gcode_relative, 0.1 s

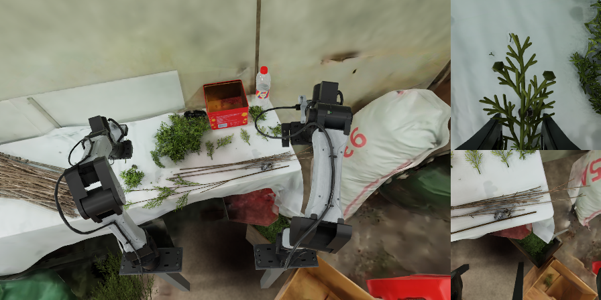R 273 -273 309, 46 1 -89, -1 -100 -1, 98. L 394 361 99, 45 1 -89, 4 -100 1, 31. Camera -192 -45 938, 57 1 -82, -3 -100 -3

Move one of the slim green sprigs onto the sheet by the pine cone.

T2 G91 G1 X-1.3 Y9.9 Z-9.0 A-0.1 B0.5 C0.3 S0.0
